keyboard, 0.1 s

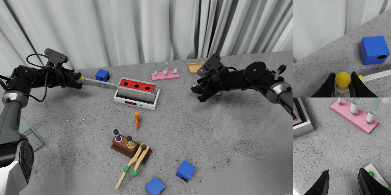R 183 577 491, -55 69 46, 62 -2 78, 32. L -269 584 554, 39 57 72, 88 0 -48, 17. Camera 657, 0 80 60, 100 0 0

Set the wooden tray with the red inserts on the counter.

R> d11 f2 w7 e1 L> x17
